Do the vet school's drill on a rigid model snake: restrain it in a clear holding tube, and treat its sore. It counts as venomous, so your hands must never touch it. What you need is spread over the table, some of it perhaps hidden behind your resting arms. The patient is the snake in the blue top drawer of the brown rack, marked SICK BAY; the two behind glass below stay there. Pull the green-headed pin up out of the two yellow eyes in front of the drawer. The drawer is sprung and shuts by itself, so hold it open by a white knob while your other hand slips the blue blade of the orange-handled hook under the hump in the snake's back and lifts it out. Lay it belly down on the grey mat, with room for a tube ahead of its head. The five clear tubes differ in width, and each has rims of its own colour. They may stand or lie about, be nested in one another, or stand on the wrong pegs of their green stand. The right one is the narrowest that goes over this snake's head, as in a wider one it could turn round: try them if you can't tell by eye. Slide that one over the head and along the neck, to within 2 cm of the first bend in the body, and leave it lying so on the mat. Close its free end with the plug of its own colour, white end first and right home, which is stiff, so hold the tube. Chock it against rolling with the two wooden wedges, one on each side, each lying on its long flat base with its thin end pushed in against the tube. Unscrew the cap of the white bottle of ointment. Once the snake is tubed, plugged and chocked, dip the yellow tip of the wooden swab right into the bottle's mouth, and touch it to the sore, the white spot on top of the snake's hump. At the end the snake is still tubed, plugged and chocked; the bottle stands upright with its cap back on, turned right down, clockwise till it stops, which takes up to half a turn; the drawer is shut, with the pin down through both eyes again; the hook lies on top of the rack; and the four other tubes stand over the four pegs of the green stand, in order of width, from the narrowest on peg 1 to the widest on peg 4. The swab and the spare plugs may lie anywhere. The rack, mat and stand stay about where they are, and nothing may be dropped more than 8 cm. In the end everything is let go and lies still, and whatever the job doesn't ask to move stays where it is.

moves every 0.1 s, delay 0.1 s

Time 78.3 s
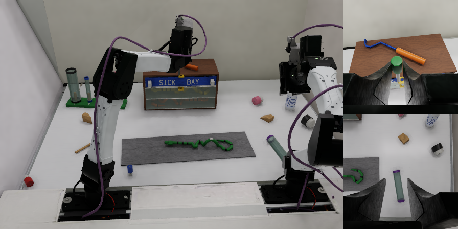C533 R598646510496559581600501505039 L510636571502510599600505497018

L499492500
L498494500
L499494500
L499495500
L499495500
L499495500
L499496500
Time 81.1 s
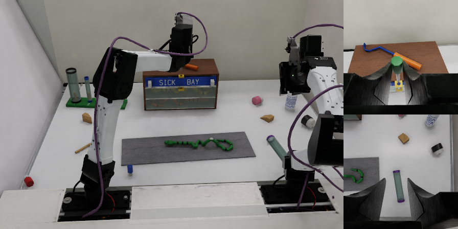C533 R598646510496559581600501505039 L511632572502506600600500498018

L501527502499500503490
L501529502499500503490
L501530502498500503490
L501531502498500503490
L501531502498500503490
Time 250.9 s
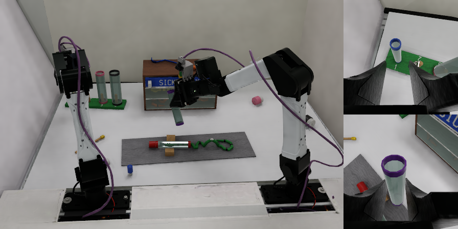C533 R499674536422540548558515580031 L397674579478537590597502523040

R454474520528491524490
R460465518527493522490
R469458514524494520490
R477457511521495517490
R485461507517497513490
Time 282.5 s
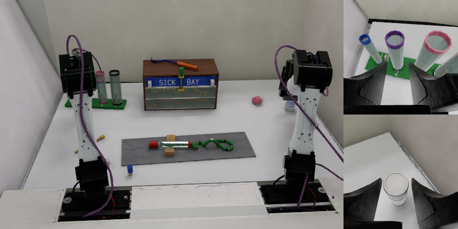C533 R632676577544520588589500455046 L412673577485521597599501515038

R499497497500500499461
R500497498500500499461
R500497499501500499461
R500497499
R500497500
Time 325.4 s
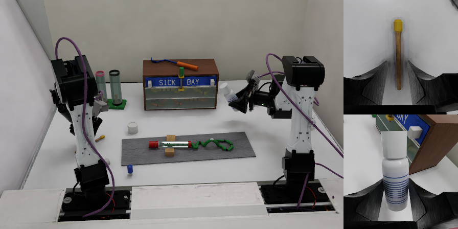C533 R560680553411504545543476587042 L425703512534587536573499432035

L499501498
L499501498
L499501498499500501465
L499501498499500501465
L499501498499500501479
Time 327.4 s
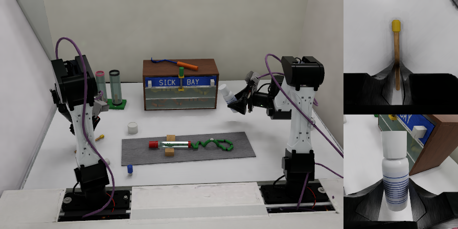C533 R557681551409504542540478589042 L425703512534587536574499432007

R430494458502479500490 L499465502
R433491459503479501490 L499460505503501502493
R443489465504482501490 L504460506505503505493
R451489470504485501490 L509462504506504507493
R461489477504488501490 L522462504508509514493
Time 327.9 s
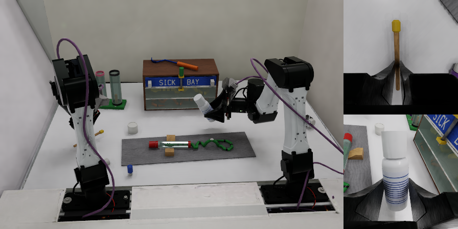C533 R531682536402505517516480597042 L426695512533588535573500431007

R468489483504490501490 L530461505511512520493
R477489491504493501490 L541458505514517527493
R482489496504495501490 L545459503516518532493
R488491499503497501490 L545458506518518535493
R491492500503498501490 L542457509520517537493
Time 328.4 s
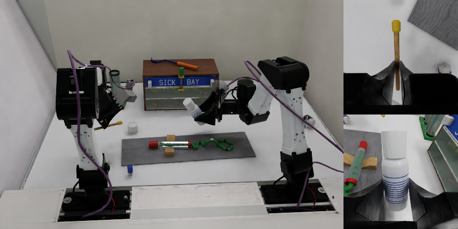C533 R522681530400504507506479598042 L445682512519590540548527416007

R492493501503499501490 L539456512521515538493
R493493501503499501490 L538452514523514539493
R493492501503499501490 L539445519526514538493
R493493501503498501490 L540441521527515537493
R494493501503499501490 L539441519526515538493
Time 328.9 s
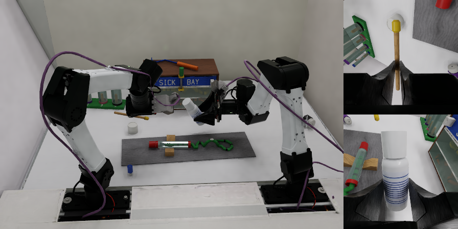C533 R522681529400504506505479598042 L469671512498582557499557418007

R496494502 L540440517526517539493
R499497501 L540440516525517538493
R500498501 L539441515524517537493
R500498501 L533445515522515533493
R500498501 L530448514520513529493
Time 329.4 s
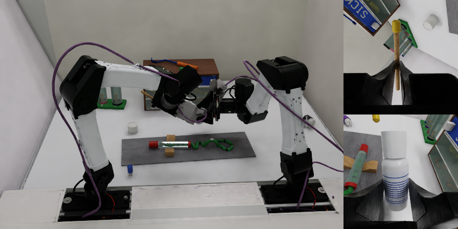C533 R520680529400504505504477597042 L490657515487562577451564440007

R500498501 L525453513517510523493
R500498501 L523456512516508518493
L516463510513506513493
L511468508511504509493
L511480509509501505493
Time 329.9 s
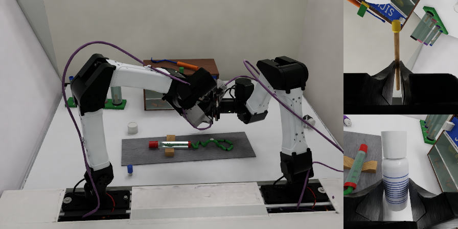C533 R520680530400504505504477597042 L498650517486549586429555457007

L513491510508500503493
L511493510507499501493
L507490508506499500493
L502484505506498499493
L500483504506498499493
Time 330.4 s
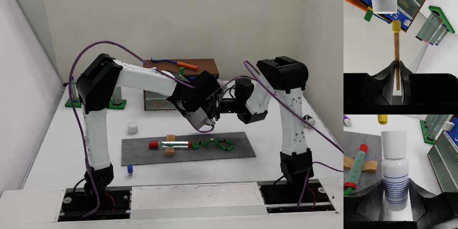C533 R520680530400504505504477597042 L502651519486546588425553460007

L500483504506498499493
L500483504506498499493
L500484504505498499493
L500487503504499499493
L500490502
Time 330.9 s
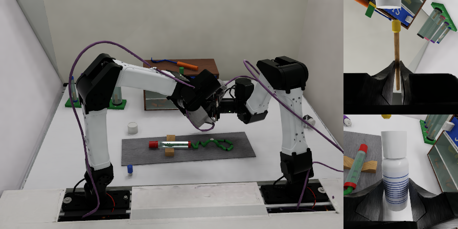C533 R520680530400504505504477597042 L502648519485543589426554461007

L499496501
hold
hold
hold
L501502500
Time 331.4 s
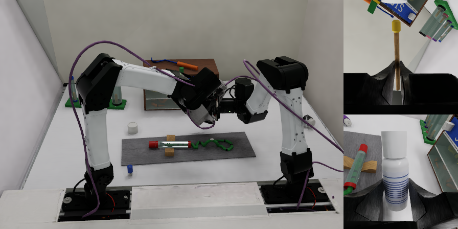C533 R520680530400504505504477597042 L503647520485541590426555462007

L502504501
L503505501
L504508502
L505511502
L505512502
L506515503
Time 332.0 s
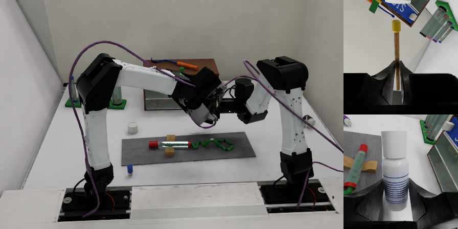C533 R520680530400504505504477597042 L503647520486540590427557463007

L506516503
L506516502
L506516502
L506516502
L505515502
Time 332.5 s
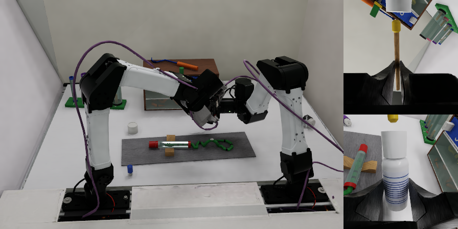C533 R520680530400504505504477597042 L505649521486541590427557463007

L505516502
L506516502
L505516502
L505517502
L505517502
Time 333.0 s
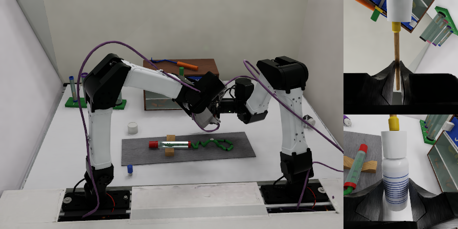C533 R520680530400504505504477597042 L507651522486541590427557463007

L505516501
L505517501
L505517501
L505516501
L505517501
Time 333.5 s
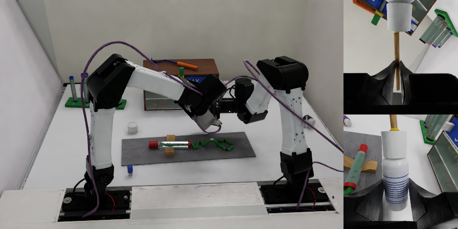C533 R520680530400504505504477597042 L508654523486541590427557463007

L506517501
L505516501
L504514501
L503511500
L502510499
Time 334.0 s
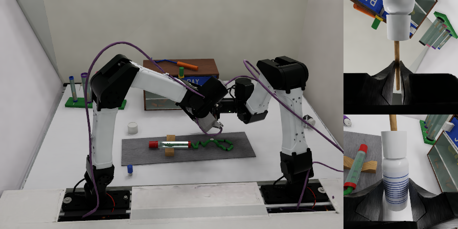C533 R520680530400504505504477597042 L509656523486541590426557463007

L502510499
L502510499
L501509499
L501506499
L500503499
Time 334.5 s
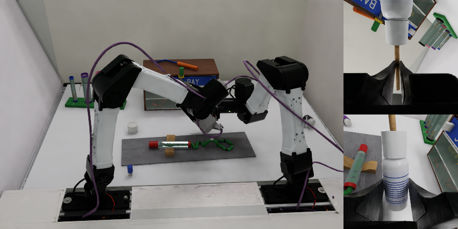C533 R520680530400504505504477597042 L510658523485541590426555462007

L500503499
L500503499
L494494496
L489485494
L483477492
L478469490
L475463488
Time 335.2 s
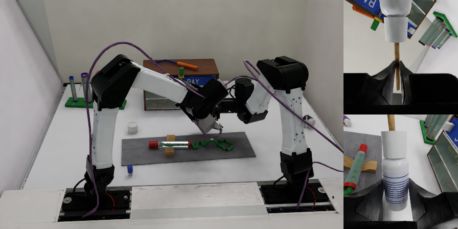C533 R520680530400504505504477597042 L509656523485541590426555462007

L473463488
L479475491
L485485494498500503493
L497494492491496498493
L507498488484491492493
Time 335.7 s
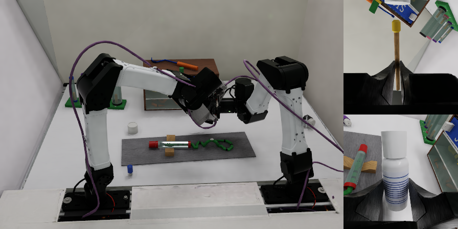C533 R520680530400504505504477597042 L503647520485541590427557462007

R516500508500504500490 L516502484477486485493
R533500517500509500490 L518514478471483483493
R553500527500515500490 L514531470463480483493
R569502533499520500490 L512539464458477482493
R575505533498521499490 L513544460454475479493
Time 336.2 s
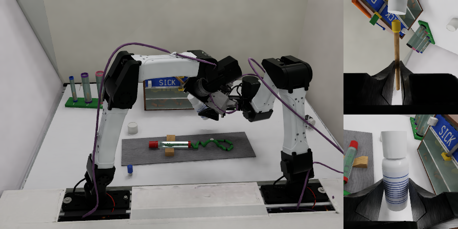C533 R527678535401503513512475596042 L514646518484560579444560443007

R575507531498520500490 L514546457453474478493
R571507529498519500490 L513548456454474479493
R568508526497518500490 L511547459455475480493
R557509522497515500490 L510544462459478482493
R549509519496513500490 L511539465464480483493
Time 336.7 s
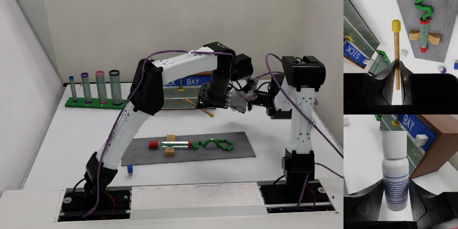C533 R560677551411503545543474586042 L526664508491593535482533408007

R537509516496510501490 L512529470470484485493
R530511514496508501490 L512524475475487486493
R522514509494506501490 L509519480480491490493
R516517506494504501490 L506516485484493493493
R509519503493502502490 L504509489489495495493
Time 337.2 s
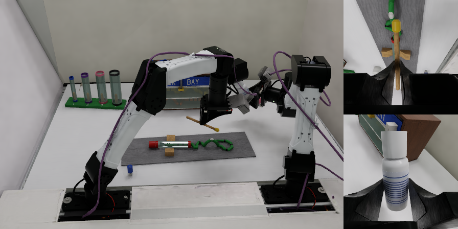C533 R573675557417501555553470580042 L530674501501600509501509400007

R505520501492501502490 L501506492491497496493
R503520500492501502490 L498504493492498498493
R503518499493501502490 L497503494493498498493
R503518499493501502490 L496501495493498499493
R503518499493501502490 L496501495494499499493
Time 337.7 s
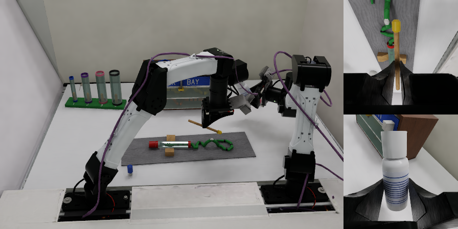C533 R574675558417501556553471579042 L531676499504600505503505400007

R503516499494501501490 L496501496495499499493
R502510499496501501490 L497501496496500500493
R501505499 L497500496
R500503499 L499498497
R500503499 L498498498
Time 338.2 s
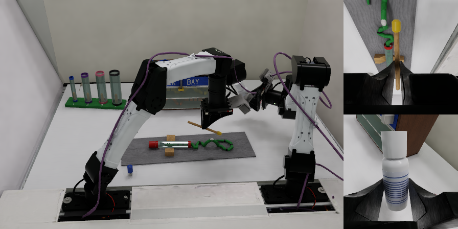C533 R575679558418503557554475580042 L531676499506600501505501400007

R500502499 L498498499
L498498500
L499498500
hold
hold
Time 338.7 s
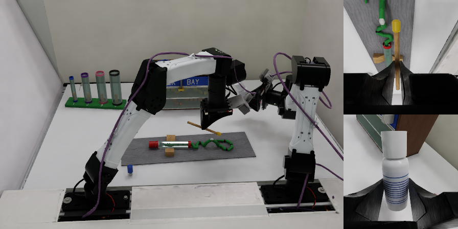C533 R575679558418503557554476580042 L531676498505600500505500400007

L501498501
L501498502
L501498502
L501499502
L501499501
L501499501
L494503509
L488507517
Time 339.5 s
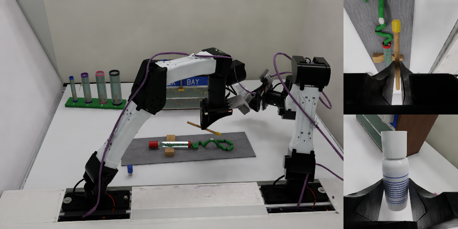C533 R575680558418503557555476580042 L530676498505600500505499400007

L483511522
L481514523
L488513516
L496510509502501497493
L502504504503501496493
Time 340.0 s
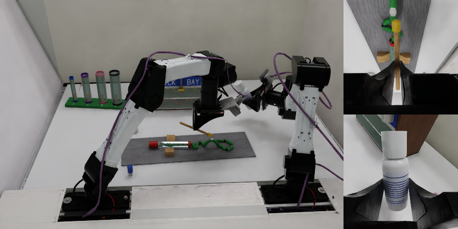C533 R575680558418503557555476580042 L524682504501600498506498400007

L503498502503501496493
L503494502503501496493
L502493501503501496493
L501492500502500497493
L500492500502500497493
